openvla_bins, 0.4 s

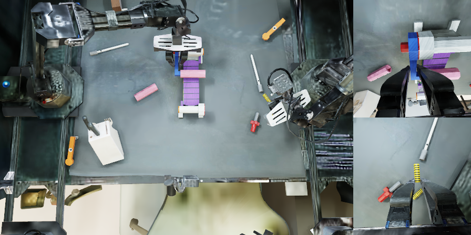R 319 -51 996, -25 -26 93, 84 -53 8, 10. L 0 -185 1019, 0 42 91, 100 1 -1, 11. Camera 1039, -1 -18 -98

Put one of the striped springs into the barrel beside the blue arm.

100 93 129 129 122 93 0 128 128 128 128 128 128 0
